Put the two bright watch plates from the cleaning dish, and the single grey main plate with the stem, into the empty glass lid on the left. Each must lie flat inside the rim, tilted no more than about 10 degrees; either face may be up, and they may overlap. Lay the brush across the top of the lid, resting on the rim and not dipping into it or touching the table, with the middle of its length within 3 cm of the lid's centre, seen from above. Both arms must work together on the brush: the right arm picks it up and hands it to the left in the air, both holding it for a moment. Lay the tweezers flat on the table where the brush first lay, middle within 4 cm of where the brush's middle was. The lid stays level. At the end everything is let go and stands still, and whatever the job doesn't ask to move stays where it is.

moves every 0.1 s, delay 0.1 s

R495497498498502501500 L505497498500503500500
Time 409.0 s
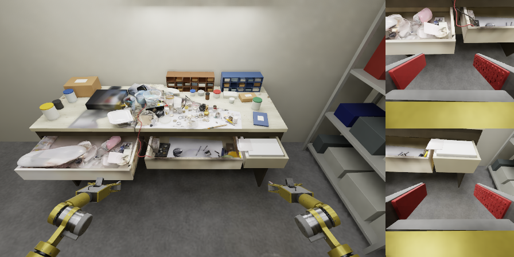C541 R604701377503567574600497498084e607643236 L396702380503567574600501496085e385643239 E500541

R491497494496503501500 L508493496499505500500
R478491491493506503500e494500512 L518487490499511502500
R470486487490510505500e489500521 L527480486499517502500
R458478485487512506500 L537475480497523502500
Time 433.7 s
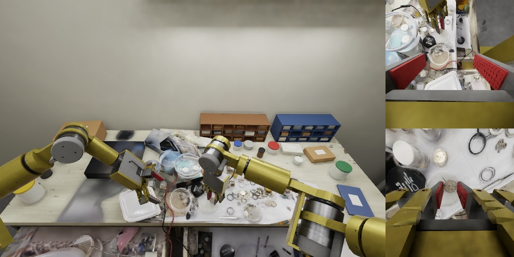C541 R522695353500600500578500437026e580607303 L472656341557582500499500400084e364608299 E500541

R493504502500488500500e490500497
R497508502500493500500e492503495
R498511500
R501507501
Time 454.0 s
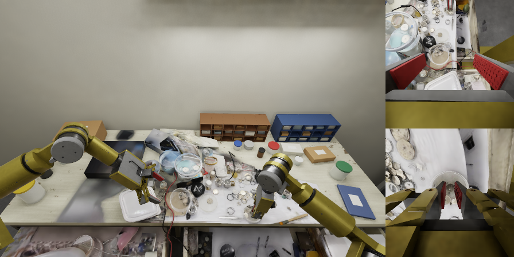C541 R567700339500600501472501404016e612631281 L472656341557582500499500400084e364608299 E500541

hold
hold
hold
R500501500
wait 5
R500499499
R500496500
R499492500
R499488500
R495490499500506500500
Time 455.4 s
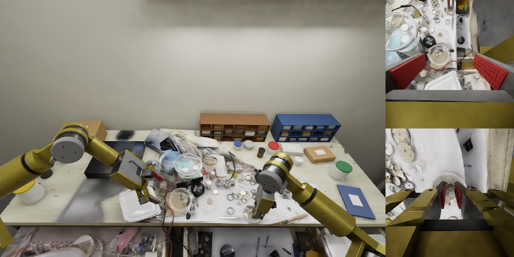C541 R568698338500600501472501404016e611631281 L472656341557582500499500400084e364608299 E500541

R491494497500512500500
R488497495500517501500
R486499494500520501500
R485500493500520500500
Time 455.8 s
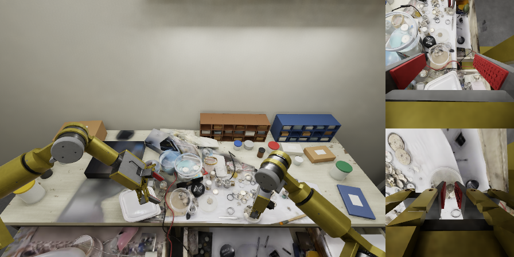C541 R564695337500600501452501412017e606632280 L472656341557582500499500400084e364608299 E500541

R485500493500521500500
R488500494500516501500
R491500495500511501500
R495500498500506500500
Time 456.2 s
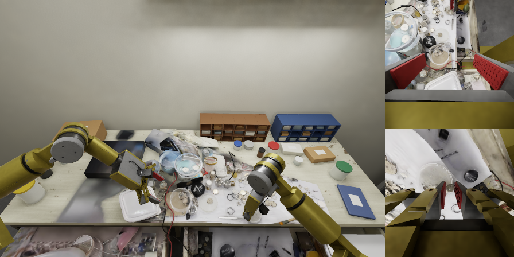C541 R559695335500600501430500429017e599634276 L472656341557582500499500400084e364608299 E500541

hold
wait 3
R501502500
R501504500
R501504500
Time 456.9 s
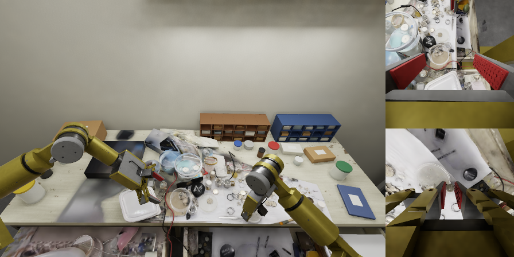C541 R558696335499600501428500431017e598635276 L472656341557582500499500400084e364608299 E500541

R501504500e508498503
R500504501e509498504
R501504500
hold
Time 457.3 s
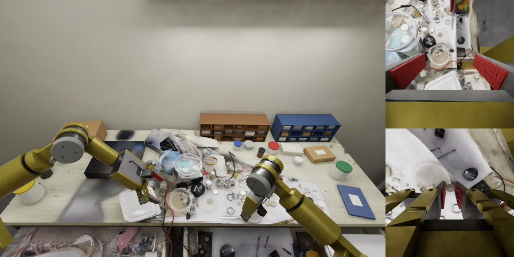C541 R558697335499600501428500431017e600634276 L472656341557582500499500400084e364608299 E500541

hold
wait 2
R500497500
R500495500
R493491503500502500500
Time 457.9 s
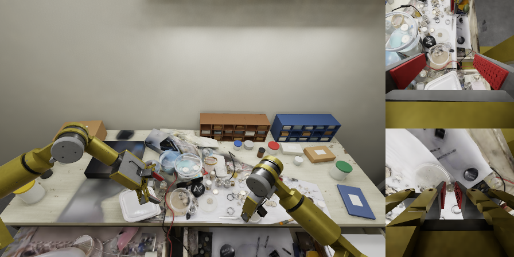C541 R558697334499600501428500431017e599634277 L472656341557582500499500400084e364608299 E500541

R486488505500503500500
R471493510500507500500
R460498514500510500500e474486519
R454499516500510501500e472481522
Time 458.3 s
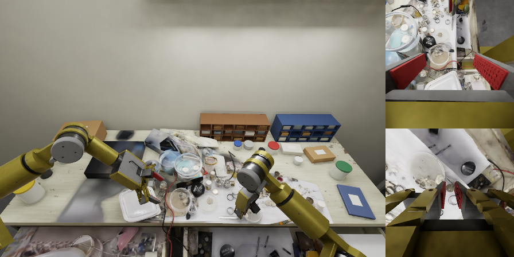C541 R549694337500600500422500438017e592631281 L472656341557582500499500400084e364608299 E500541

R454499518500511500500
R452499517500512500500
R452499516500511500500
R464502512500508500500e480475519
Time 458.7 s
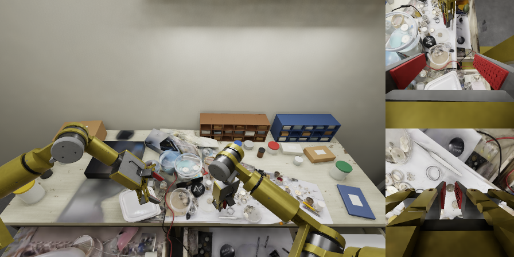C541 R529695345500600500412500453017e579622289 L472656341557582500499500400084e364608299 E500541

R474505508500506500500e492479519
R490509503
R500509498
R502506497
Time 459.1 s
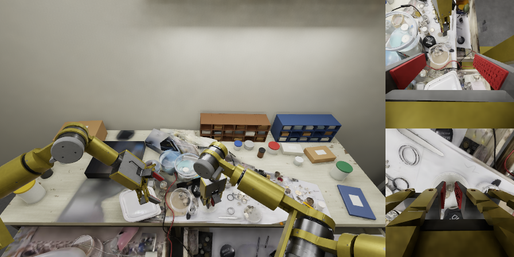C541 R520697348499600501408500460017e574615294 L472656341557582500499500400084e364608299 E500541

R502503497e512498508
R501502498e511496509
R503501502
hold
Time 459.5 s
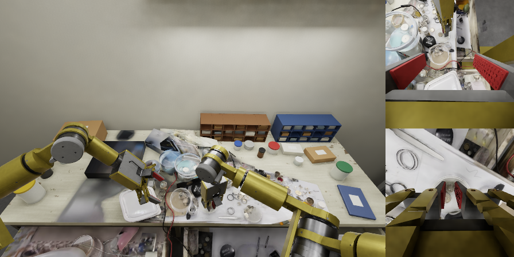C541 R521699347500600500408500460017e577616295 L472656341557582500499500400084e364608299 E500541

hold
hold
R500500500500500500514
R500500500500500500506
hold
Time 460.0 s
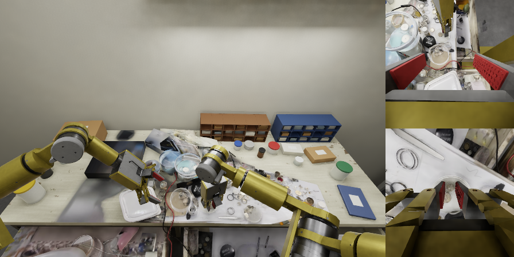C541 R521699347500600500408500460022e577615295 L472656341557582500499500400084e364608299 E500541

hold
hold
hold
hold
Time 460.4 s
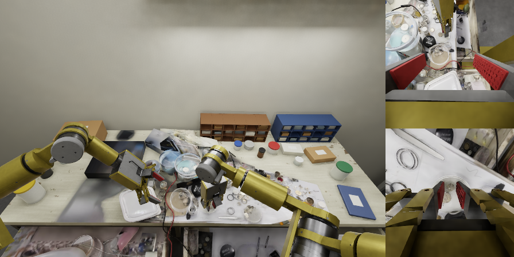C541 R521699347500600500408500460023e577615295 L472656341557582500499500400084e364608299 E500541

hold
R500498500
R500497500
R502492500500497500500
R504486499500494500500
R512487497500487500518e519500507
R518490495500479500518e526503506
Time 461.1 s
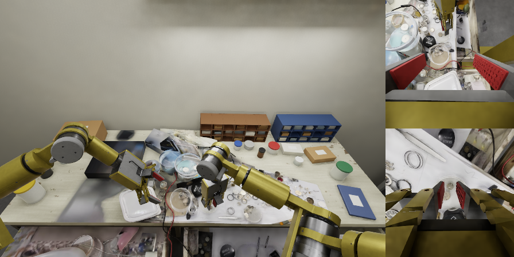C541 R522695346499600500412499453025e579615296 L472656341557582500499500400084e364608299 E500541

R524495496501474500513
R525498494501471500500
R528499493500470499500
R528499493500469500500
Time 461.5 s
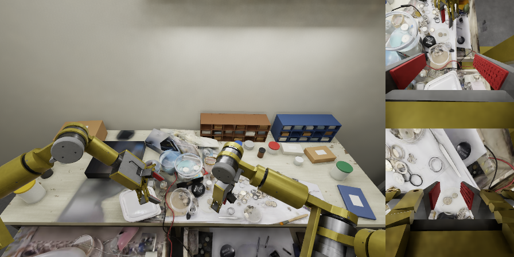C541 R531692343499600501440500420040e591617298 L472656341557582500499500400084e364608299 E500541

R529498493500469500500e524512490
R529498493500469500500e519514487
R525499492500471501500
R527500493500472500500
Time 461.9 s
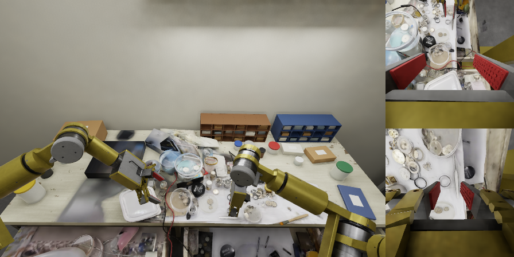C541 R543691340499600501485500401040e602621295 L472656341557582500499500400084e364608299 E500541

R527501496500478499500e519507491
R527502498500485499500e513511487
R517502498500492500500
R512502501
